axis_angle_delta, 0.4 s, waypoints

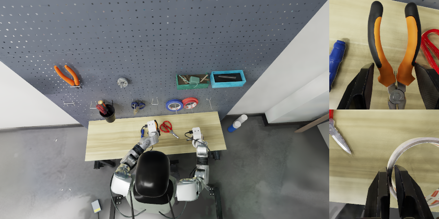R 305 -204 82, 46 17 -87, 25 -97 -6, 6. L 338 49 76, 54 5 -84, 30 -95 13, 43. Camera 21 -31 1183, 39 2 -92, 10 -100 2

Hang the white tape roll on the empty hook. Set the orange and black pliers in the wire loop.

right position: 2.7 -4.5 6.3; rotation: 0.51 -0.59 -0.63 28.6; gripper: 0.0
left position: 1.3 -0.9 11.0; rotation: 0.27 -0.96 -0.08 28.2; gripper: 3.1
